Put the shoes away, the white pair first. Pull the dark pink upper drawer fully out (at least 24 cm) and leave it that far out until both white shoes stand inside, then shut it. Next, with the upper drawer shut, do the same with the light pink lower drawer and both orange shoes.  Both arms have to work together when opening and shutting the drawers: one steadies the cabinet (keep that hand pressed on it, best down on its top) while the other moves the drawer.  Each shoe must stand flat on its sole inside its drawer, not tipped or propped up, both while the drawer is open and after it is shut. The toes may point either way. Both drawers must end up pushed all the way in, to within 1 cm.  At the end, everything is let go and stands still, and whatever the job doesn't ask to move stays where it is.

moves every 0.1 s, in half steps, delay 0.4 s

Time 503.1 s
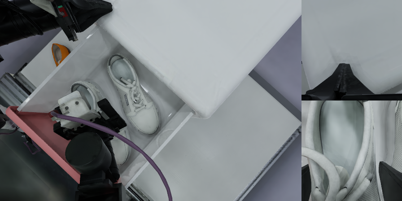C587 R465626255464558574589497545073 L482591305591515539539502408000

R504526483491496489490 L504558507486500516500
R504522483492496491490 L505558508486500516500
R504520483492496491490 L505558508486498516500
R505510485495496492490 L505558508486498516500
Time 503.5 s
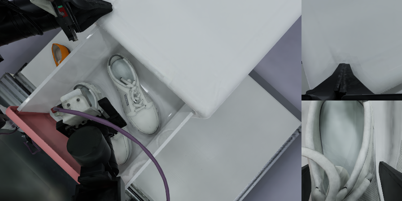C587 R464630254465562571589497546073 L482591305591515539539502408000

R503504486496496493490 L505558508486498516500
R503504486496496493490 L505558508486500516500
R503504486496496493490 L504558507486500516500
R501502487498496494490 L504558507486500516500
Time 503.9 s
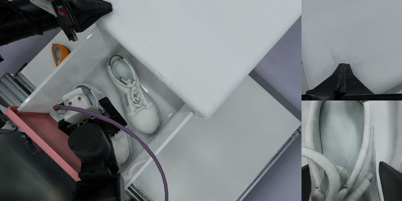C587 R465633254466564569589498546073 L482591305591515539539502408000

R502498492 L505558508486500516500
R501494494 L505558508486500516500
R501494494 L505558508486498516500
R502494496 L505558508486498516500
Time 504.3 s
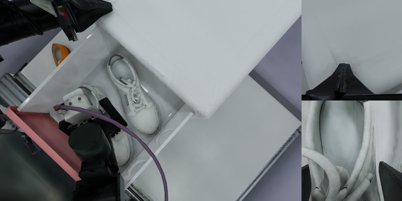C587 R465634253467566568588497547073 L482591305591515539539502408000

R501492497 L505558508486498516500
R501492497 L504558507486500516500
R501492497 L504558507486500516500
R501492497 L504558507486500516500
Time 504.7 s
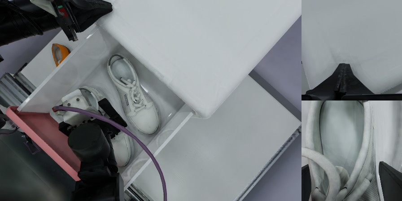C587 R465634252467567567588496548073 L482591305591515539539502408000

R501492497 L505558508486500516500
R501494497 L505558508486500516500
R501494497 L505558508486498516500
R501494497 L505558508486498516500
L505558508486498516500
L504558507486500516500
R500506504 L504558507486500516500
R499506506 L504558507486500516500
R499504506 L505558508486500516500
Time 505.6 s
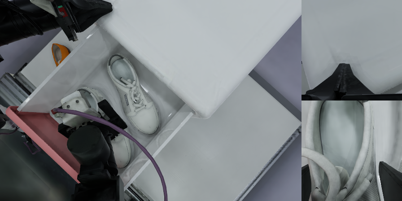C587 R465633252467566568588495548073 L482591305591515539539502408000

R499504506 L505558508486500516500
R499512506 L505558508486498516500
R499522506 L505558508486498516500
R499520503500500500514 L505558508486498516500
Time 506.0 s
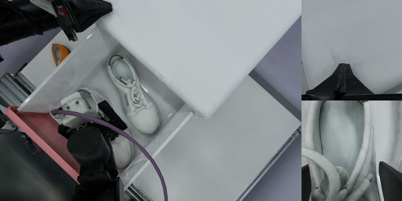C587 R465633251467566568588495548073 L482591305591515539539502408000

R500504500503500501512 L504558507486500516500
R501504502498500501511 L504558507486500516500
R500512500 L504558507486500516500
R501518497492500498500 L505558508486500516500
R502518496492500498500 L505558508486500516500
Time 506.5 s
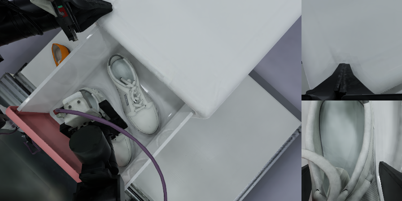C587 R465635252467565568588495548078 L482591305591515539539502408000

R502484499499500503500 L505558508486498516500
R501448502508500509500 L505558508486498516500
R505410511521502518500 L505558508486498516500
R505396516525504524500 L504558507486500516500
R524404523526508529500 L504558507486500516500
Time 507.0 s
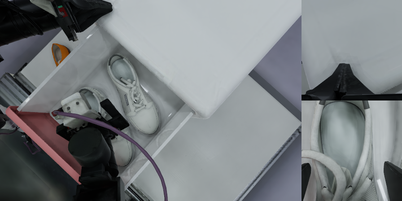C587 R465633252466563570588494548084 L482591305591515539539502408000

R536412534527510530500 L504558507486500516500
R544416524526516529500 L504558507486500516500
R545404511529522527500 L505558508486500516500
R516392469531524523485 L505558508486500516500
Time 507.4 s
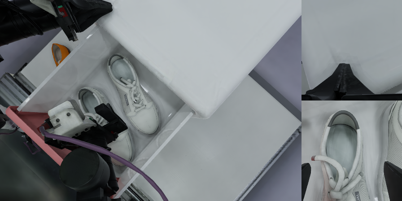C587 R465616253463549579589493546084 L482591305591515539539502408000

R494382431532526520485 L505558508486498516500
R477394405529526515472 L505558508486498516500
R465412404526524512482 L505558508486498516500
R469448422517524508487 L504558507486500516500
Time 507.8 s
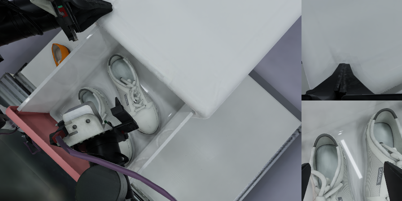C587 R472605257465535587593498538082 L482591305591515539539502408000

R477484441509526506481 L504558507486500516500
R478500450504526507482 L504558507486500516500
R477506446503526505488 L504558507486500516500
R481500436506526506480 L505558508486500516500
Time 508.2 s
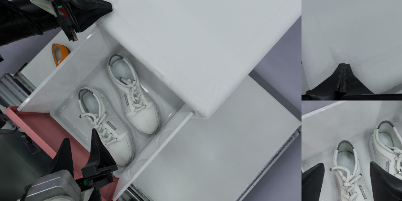C587 R467589240470519593595499531053 L482591305591515539539502408000

R486498430512528507481 L505558508486498516500
R491504430512528507486 L505558508486498516500
R497526440509532506484 L505558508486498516500
R504542450507534507484 L504558507486500516500
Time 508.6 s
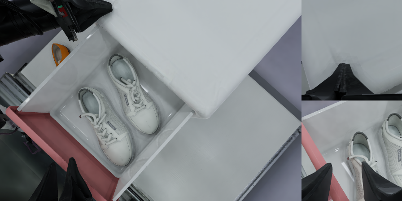C587 R459588229475517595597498525032 L482591305591515539539502408000

R506560461503536505492 L504558507486500516500
R510572475502536503500 L504558507486500516500
R513576487503534505500 L505558508486500516500
R517580496503534505500 L505558508486500516500
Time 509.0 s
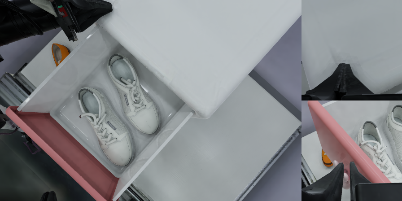C587 R454589215481511597598498520004 L482591305591515539539502408000

R514558500502526506500 L505558508486498516500
R508544505503522508500 L505558508486498516500
R504538510502520506500 L505558508486498516500
R502546511502516503500 L504558507486500516500
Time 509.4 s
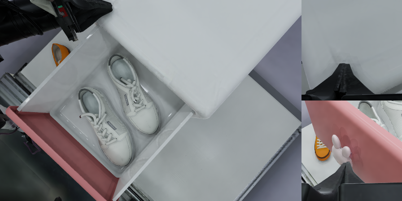C587 R454601209492511599600497509000 L482591305591515539539502408000

R498546511500514500500 L504558507486500516500
R498540508500512500500 L504558507486500516500
R499530506499510503500 L505558508486500516500
R499530506498510501500 L505558508486500516500
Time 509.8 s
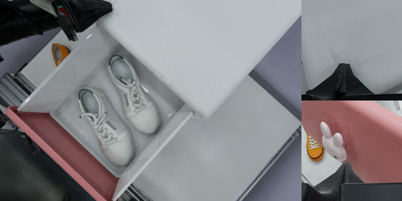C587 R455608208500510600600499500000 L482591305591515539539502408000

R499530506498508501500 L505558508486498516500
R499532506497508499500 L505558508486498516500
R497534507499508498500 L505558508486498516500
R498528504499506498500 L504558507486500516500
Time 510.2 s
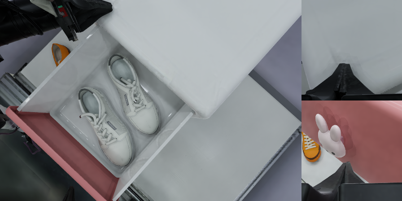C587 R455613209504509600600499496000 L482591305591515539539502408000

R498524504499506498500 L504558507486500516500
R498516501 L504558507486500516500
R500514500 L505558508486500516500
R498516501496504498500 L505558508486500516500
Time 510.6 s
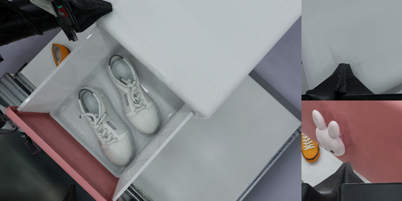C587 R455615210506509599600500494000 L482591305591515539539502408000

R498518501495504496500 L505558508486498516500
R498518501495502496500 L505558508486498516500
R498518501497502495500 L505558508486498516500
R497518502496500493500 L505558508486500516500
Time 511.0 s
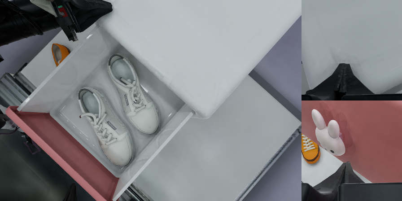C587 R455615210507508599600501493000 L482591305591515539539502408000

R498514501497500495500 L504558507486500516500
R498504501 L504558507486500516500
L504558507486500516500
L505558508486500516500
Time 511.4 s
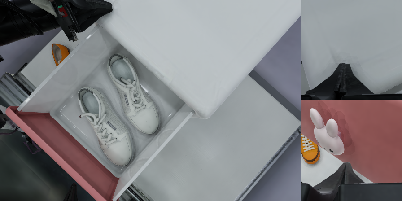C587 R455616210508509599600501492000 L482591305591515539539502408000

L505558508486498516500
L505558508486498516500
R518498521 L505558508486498516500
R539498542500502500500 L504558507486500516500
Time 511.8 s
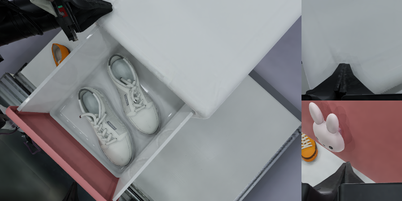C587 R455618210508510599600499492000 L482591305591515539539502408000

R554496563500504500500 L504558507486500516500
R559496569 L504558507486500516500
R540494562 L505558508486500516500
R539492565504494500500 L505558508486500516500
R544492569503496498500 L505558508486498516500
